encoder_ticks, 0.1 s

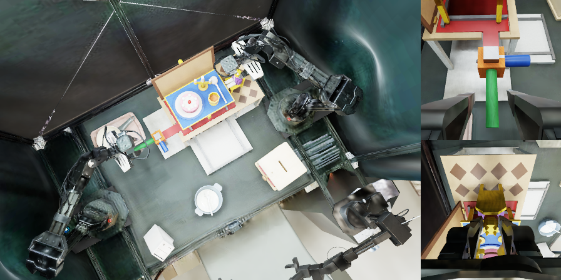R joints -62 -23 14 18 89 -61, 200 -283 302, -1 34 -94, -100 -2 0, 24. L joints 43 -27 36 -36 50 57, 150 170 245, 2 -70 -71, -100 -1 -1, 36. Camera -109 9 1459, 12 -7 -99, -48 -88 0
1339,1785,2211,2258,3061,1356,24,2536,1736,2463,1644,2621,2698,36

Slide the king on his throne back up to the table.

1376,1799,2198,2251,3045,1387,13,2536,1736,2463,1644,2621,2698,36
